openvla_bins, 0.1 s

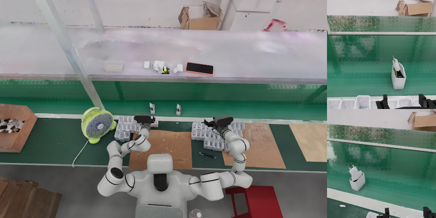R 314 75 1145, -22 -32 92, 96 -23 15, 62. L -106 62 1217, 2 -34 94, 100 3 -2, 62. Camera 1146, 1 -56 -83

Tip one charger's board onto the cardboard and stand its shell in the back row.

128 128 128 128 128 128 255 132 130 128 128 128 128 255
